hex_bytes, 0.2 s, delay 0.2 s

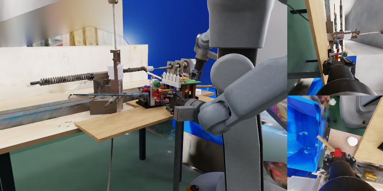R 297 291 1334, -21 96 16, -59 0 -81, 48. L 73 231 885, -47 1 88, 6 -100 4, 27. Camera 307, 0 25 97, 100 0 0

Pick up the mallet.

7D28016F3800800800F8A800800800800800800BB0
